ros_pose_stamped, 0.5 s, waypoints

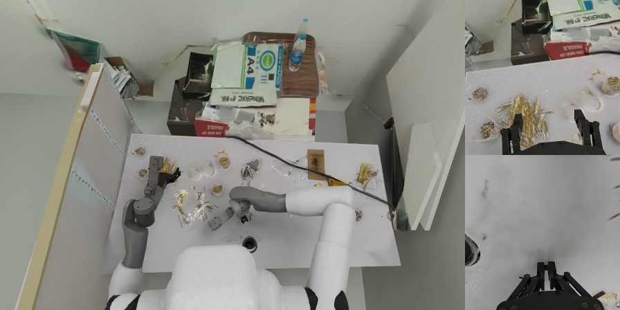R 308 -66 21, 0 0 -100, 87 49 0, 6. L 469 215 198, 80 -14 -59, -16 -99 1, 72. Camera 74 -16 1253, 39 -2 -92, -4 -100 1
right_pose: {position: {x: 0.3085, y: -0.0661, z: 0.0210}, orientation: {x: 0.503, y: 0.865, z: 0.002, w: 0.001}}
right_gripper: {position: 0.0058}
left_pose: {position: {x: 0.4690, y: 0.2151, z: 0.1983}, orientation: {x: 0.888, y: -0.072, z: 0.451, w: 0.041}}
left_gripper: {position: 0.0724}

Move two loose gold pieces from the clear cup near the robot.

right_pose: {position: {x: 0.3073, y: -0.0673, z: 0.0113}, orientation: {x: 0.502, y: 0.865, z: -0.001, w: 0.003}}
right_gripper: {position: 0.0208}
